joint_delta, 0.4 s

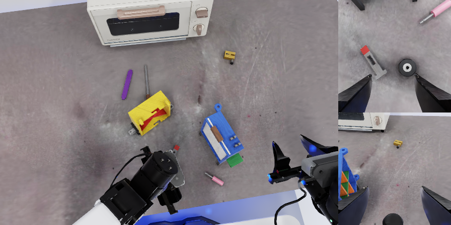R joints 5 29 31 -28 -1 0, 250 -280 190, 87 8 -48, 9 -100 0, 64. L joints -51 93 56 -23 2 24, 236 -1 65, 29 -40 -87, -94 -28 -18, 52. Camera 153 10 764, 34 -4 -94, -14 -99 0

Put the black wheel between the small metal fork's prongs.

R500500500500500500499 L527547493527613491501
